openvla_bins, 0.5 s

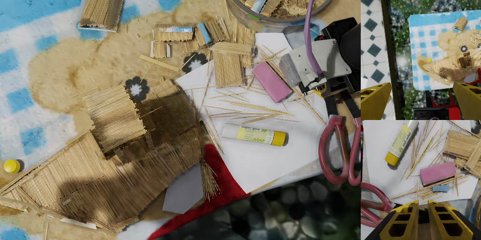R 203 -62 734, -37 33 87, -38 -91 19, 13. L -290 69 447, -12 -23 96, 96 -28 6, 94. Camera 756, 0 -21 -98

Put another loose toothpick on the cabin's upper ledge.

128 128 128 128 129 128 39 128 128 128 128 128 128 255
